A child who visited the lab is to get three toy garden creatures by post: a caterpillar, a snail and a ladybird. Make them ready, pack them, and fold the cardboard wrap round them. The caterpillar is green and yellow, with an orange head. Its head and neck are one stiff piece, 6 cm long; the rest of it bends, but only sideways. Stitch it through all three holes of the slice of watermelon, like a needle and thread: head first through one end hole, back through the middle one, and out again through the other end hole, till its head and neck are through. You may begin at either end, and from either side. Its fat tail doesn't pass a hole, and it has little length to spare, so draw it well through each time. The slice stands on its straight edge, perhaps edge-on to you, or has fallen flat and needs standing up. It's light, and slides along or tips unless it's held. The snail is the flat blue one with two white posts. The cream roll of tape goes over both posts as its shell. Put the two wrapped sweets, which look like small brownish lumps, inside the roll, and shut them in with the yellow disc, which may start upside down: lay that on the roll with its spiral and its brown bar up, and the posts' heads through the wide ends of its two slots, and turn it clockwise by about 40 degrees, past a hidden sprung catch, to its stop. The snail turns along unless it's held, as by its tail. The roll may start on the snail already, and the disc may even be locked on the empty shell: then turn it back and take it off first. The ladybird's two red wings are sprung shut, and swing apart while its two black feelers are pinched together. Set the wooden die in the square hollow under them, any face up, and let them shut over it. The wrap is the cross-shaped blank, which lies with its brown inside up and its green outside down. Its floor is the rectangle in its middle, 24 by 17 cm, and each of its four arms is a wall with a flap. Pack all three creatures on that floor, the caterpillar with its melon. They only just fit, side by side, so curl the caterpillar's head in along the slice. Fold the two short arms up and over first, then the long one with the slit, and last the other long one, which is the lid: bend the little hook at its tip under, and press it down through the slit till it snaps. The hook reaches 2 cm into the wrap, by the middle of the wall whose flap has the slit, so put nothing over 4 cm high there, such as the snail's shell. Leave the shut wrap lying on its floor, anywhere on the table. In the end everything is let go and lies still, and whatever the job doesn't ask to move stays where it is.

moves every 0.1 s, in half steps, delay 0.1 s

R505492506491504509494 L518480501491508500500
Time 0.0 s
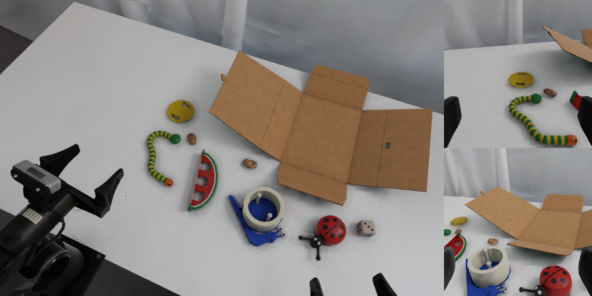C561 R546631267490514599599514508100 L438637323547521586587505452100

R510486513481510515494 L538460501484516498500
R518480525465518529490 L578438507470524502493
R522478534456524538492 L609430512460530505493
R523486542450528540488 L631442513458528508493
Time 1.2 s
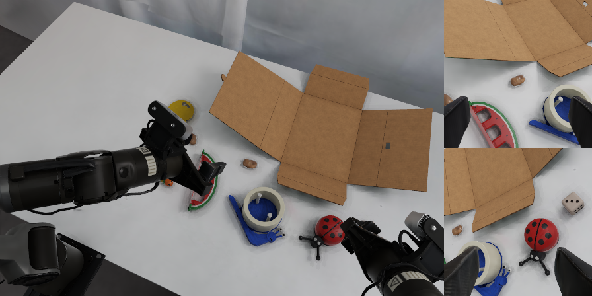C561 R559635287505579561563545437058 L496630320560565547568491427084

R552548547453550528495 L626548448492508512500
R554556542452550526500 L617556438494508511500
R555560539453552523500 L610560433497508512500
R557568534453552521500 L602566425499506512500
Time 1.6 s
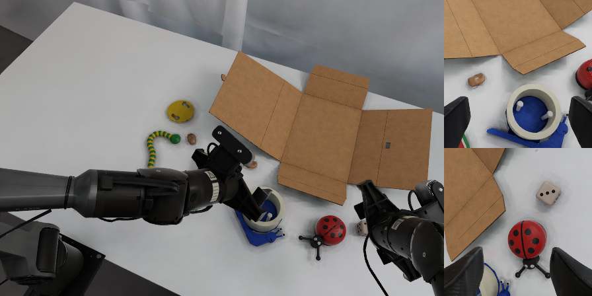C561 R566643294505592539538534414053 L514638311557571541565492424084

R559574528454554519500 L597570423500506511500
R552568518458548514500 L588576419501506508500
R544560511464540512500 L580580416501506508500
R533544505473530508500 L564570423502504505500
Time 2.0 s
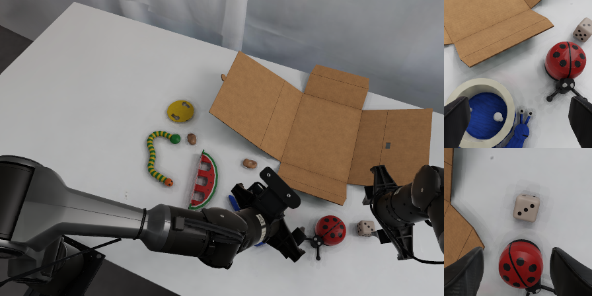C561 R575657300501599511505511401053 L532654296554575538561496421084

R527534501478522505500 L551560433502504505500
R520520500486514502500 L536542453
R515512500489510500500 L526528466
R511506500493506499500 L517516479
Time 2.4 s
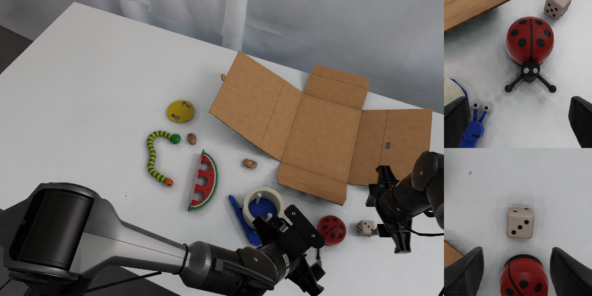C561 R578661300499600503496503400053 L538662286553577536559498419084

R510502498 L512510488504500500500
R507500497 L508502494
R507498497 L505498498
R507498497 L504496500
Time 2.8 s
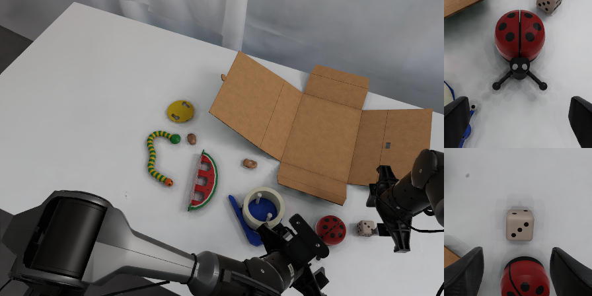C561 R578662300498600501495501400053 L540665284553577537558499419084

R508498499 L503496501
R508498499
R508500499
R507500497
R507500497
R507500497
R507500497
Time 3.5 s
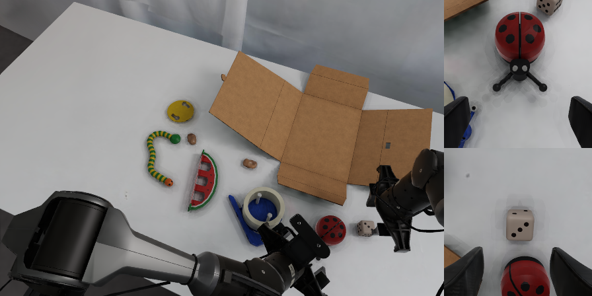C561 R578662300498600501494501400053 L540664284553576538558500419084

R507500497
R505500498
R504500500
hold
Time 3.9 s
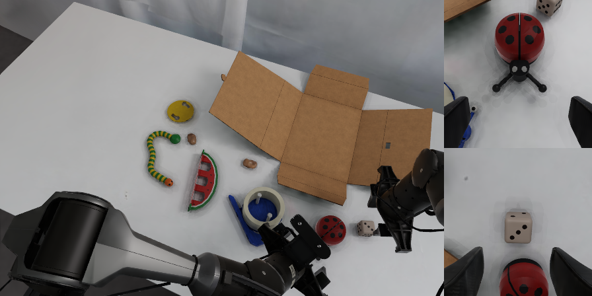C561 R579662300499600500494500400053 L540664284553576538559500419084

hold
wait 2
R502514499 L508514507
R502528499500502500500 L513526514
R502540499 L518536516
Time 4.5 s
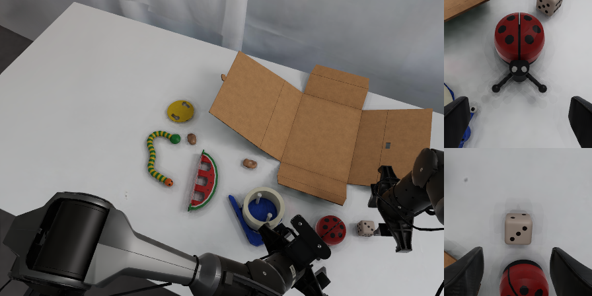C561 R579663300499600500494500400053 L541665284552576538559501419084

R501548497502504499500 L519538518
R501550497 L523536516
R502550499 L523536516
R500550500 L522536514
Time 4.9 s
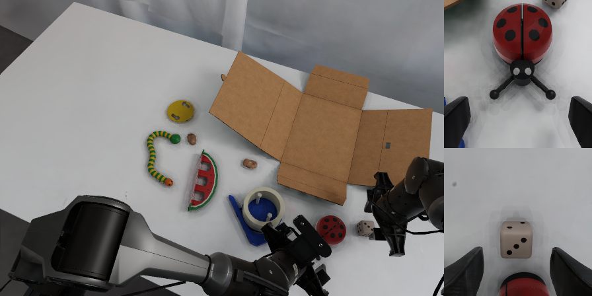C561 R579669299499600500492500400053 L543672287551576539559502419084

R500550500 L520538515
R499536498 L515524509
R499520498 L509512505
R499508498 L505500502
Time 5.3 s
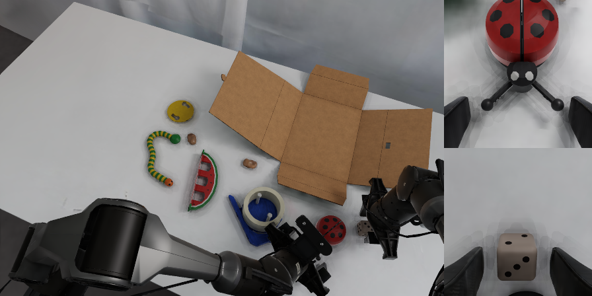C561 R580676299499600500492500400053 L545678289552576539558501419084

R499506498 L505498502
R499506498 L503498503
R499506498 L503498503
R499506498 L503500503
R498506496 L503500503
R498504496 L503498503
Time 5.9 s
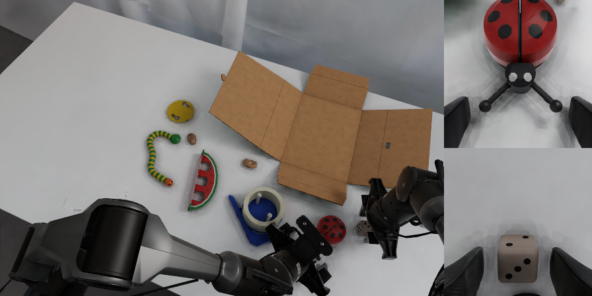C561 R580676300499600500492500400053 L546678288552576538558501419084

hold
hold
hold
hold
hold
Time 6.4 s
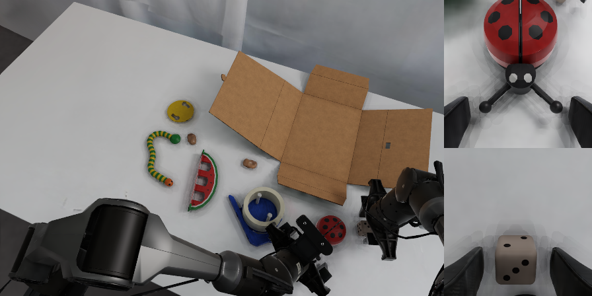C561 R579677299499600500492500400053 L546678289552576538558501419084

hold
hold
hold
hold
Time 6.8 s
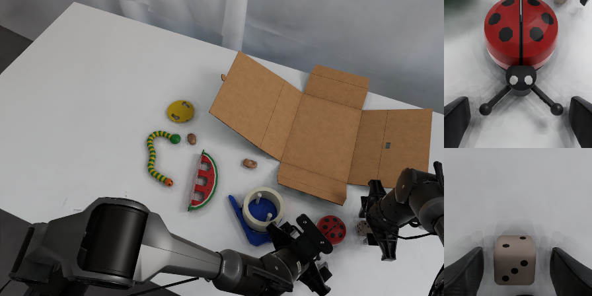C561 R579677299499600500492500400053 L546678289553576538558500419084

R501498502500500500494
R501498502500500500494
R501498502500500500488
R501498502500500500488
R501498502500500500488
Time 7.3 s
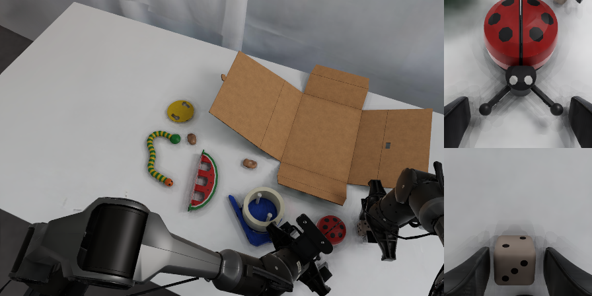C561 R579677299499600500492500400040 L546678289553576538558500419084

R501498502500500500488
R501498502500500500488
R501498502500500500488
R502498504500500500494
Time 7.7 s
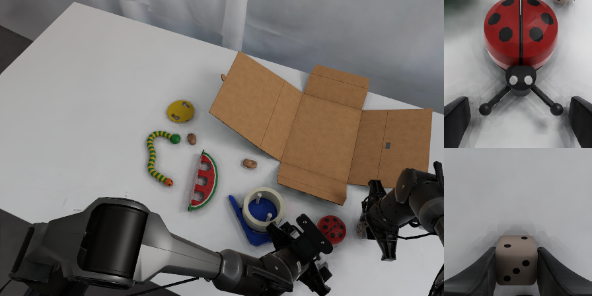C561 R579677299499600500492500400030 L546678289553576538558500419084

R502498504500500500494
R501498502500500500494
R501500502500500500504
R501484502
R500468500
R487440499500488500500
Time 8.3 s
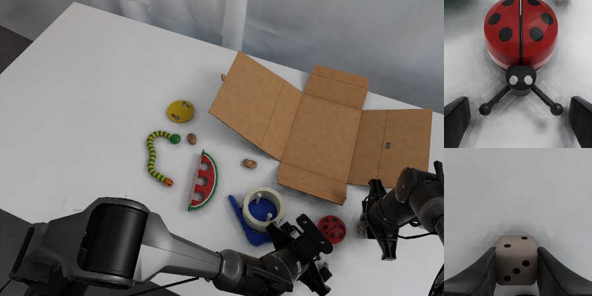C561 R580676299499600500492500400029 L546678289553576538558500419084

R474416501500476500500
R453418499500456500500
R436428498500440500500
R428448495500430500500 L500500500500500500494
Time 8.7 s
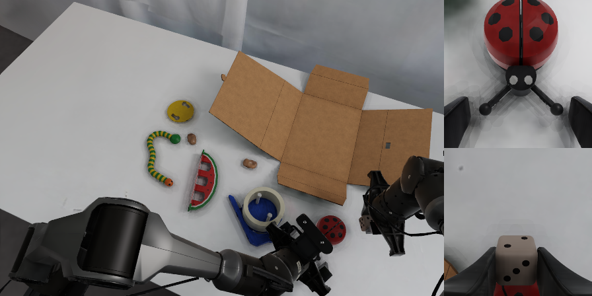C561 R576665299500600500506500400029 L546678289553576538558500419084

R426462496500428500500 L500500500500500500494
R436478498500436500500 L500500500500500500488
R444490497500444500500 L499500498500500500488
R456500496500458500500 L498500496500500500488
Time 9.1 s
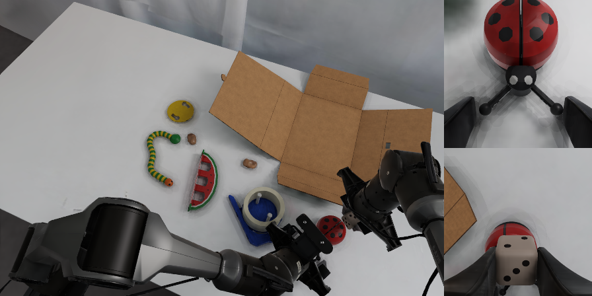C561 R564660300500600500544501410029 L546678289553576538558500419069

R466506493500468500500 L498500495500500500488
R476506495500478500500 L494502492500500500488
R484504498500484500500 L493502490500502500488
R489500500502490499500 L492502493500500500488
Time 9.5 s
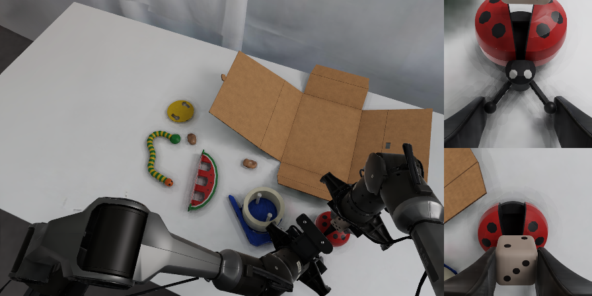C561 R560661298500600499555499417029 L546678289553576538559500419054

R494500501503494501500 L490502492500502500491
R496500500 L490502493501502502488
R496498500 L490502493503502501488
R493498499 L490502493503502501488
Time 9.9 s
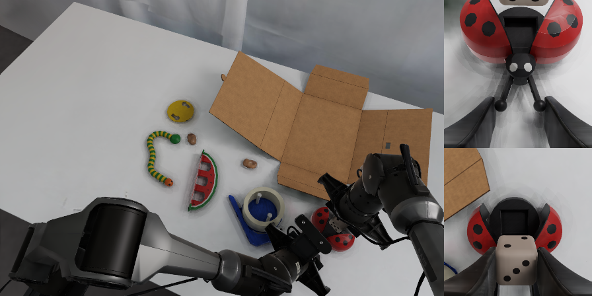C561 R559661298500600499557500418029 L546678288553576537559499419037

R494498501 L490502493503502501488
R496498500 L490502493503502501491
R496496500 L490502493501502502495
R494496501 L490502493
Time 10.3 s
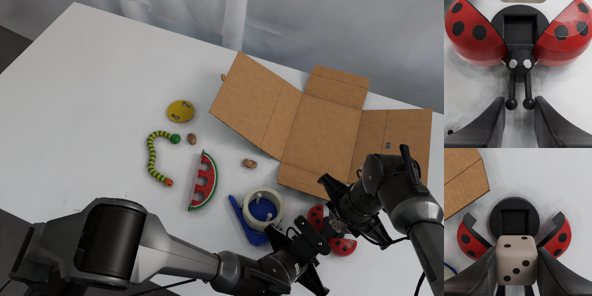C561 R559661298500600499557500418029 L545678288553576537559499419023

R494496501 L491502495
R494496501 L491502495
R496496500 L493502494
R496496500 L493502494
R496498500 L493500494
R496498500 L493500494
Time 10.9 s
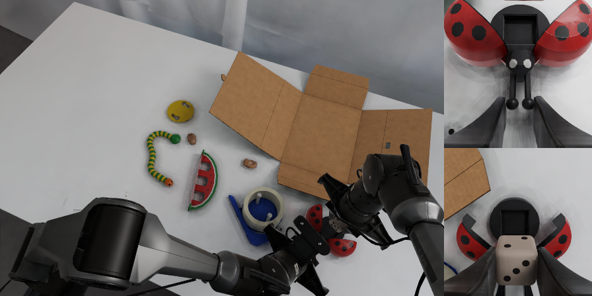C561 R559661299500600500557500418029 L545678288553576537559499419022

R496498500 L493500494
R496498500 L493502494
R496498500 L493502494
R496498500 L494502496
R496500500 L494500496
L496500495
L496502495
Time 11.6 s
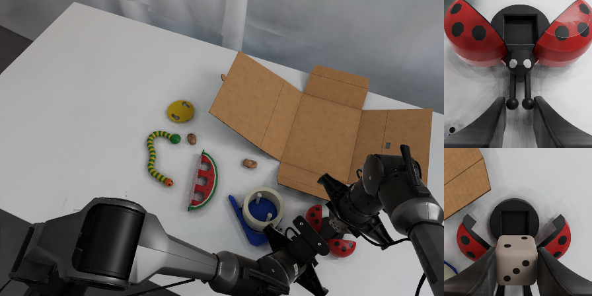C561 R559661298500600500558500418029 L545678288553576537559499419022

L496502495
L496502495
L496502495
L496502495
L497500497
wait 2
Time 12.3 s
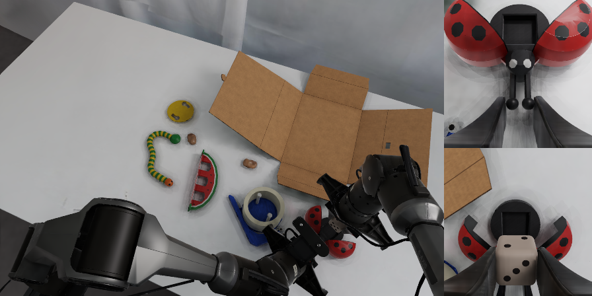C561 R559661298500600500558500419029 L544678287553576537558499419022

hold
R500512500500498500500
R501526502
R501538502497496499500
R499546503
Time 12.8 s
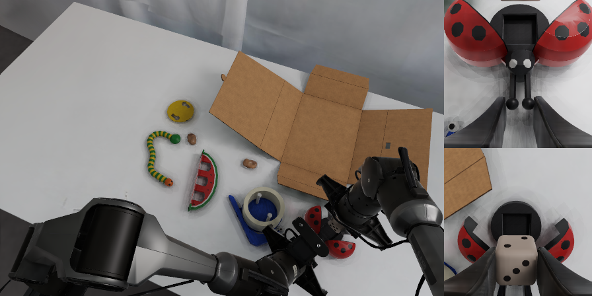C561 R559663299500600501559501419029 L544678287553576537558499419022

R500554500
R500558500
R502542499
R502526499
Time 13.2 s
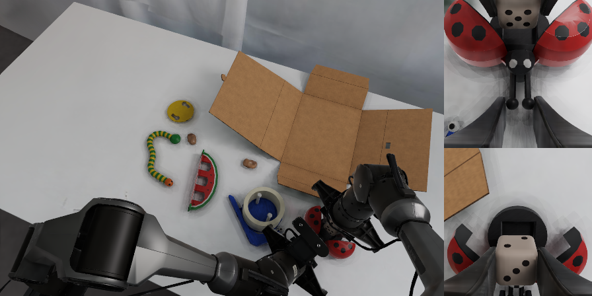C561 R559670299500600500560500420029 L544678287553576537558499419022

R502520499
R502522499
R501528497
R501528497
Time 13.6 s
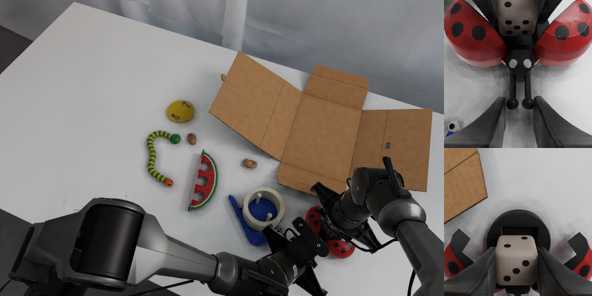C561 R559673299500600501560501420029 L544678287553576537558499419022

R501522497
R503516497
R503512497
R503512497
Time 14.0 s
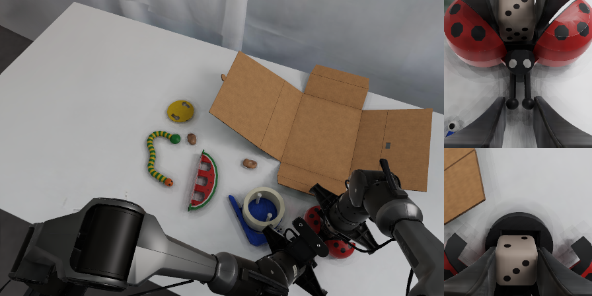C561 R559674299500600501560501420029 L544678287553576537558499419022

R503510497
R503510497
R503508497
R503506497
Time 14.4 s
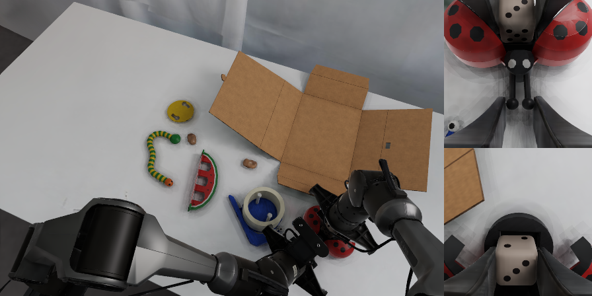C561 R559675299500600500560501420029 L544678287553577537558499419022

R501506497
R501506497
R503506497
R503506497
R501506497
R501506497
R503506497
R503506497
R501506497
R501506497
R503506497
R501508497
R501506497
R503492497
R503478497
R501464497
R503450501
R503438503
R503434501
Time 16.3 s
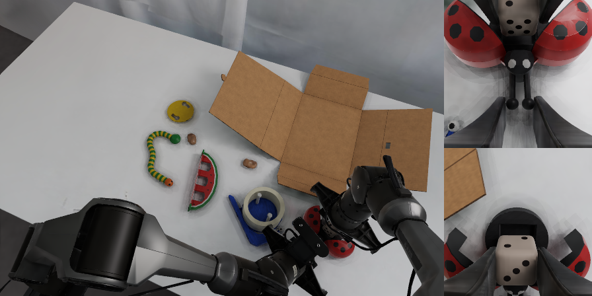C561 R559670299499600499560500420029 L544678287553577537558499419022

R503452501
R502472499
R503486501
R503490501
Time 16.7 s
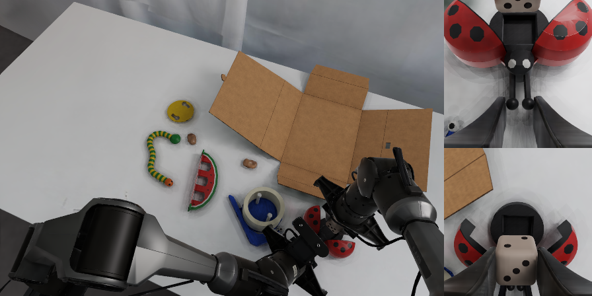C561 R559664299500600499560500420029 L544678287553577537558499419022

R503490501
R502490504
R502490504
R503490503
R503490501
R503490501
R501490502
R503490501
R503490501
R503492501
R503490501
R503500501
R504510500
R504520500
R505530498
R504540498
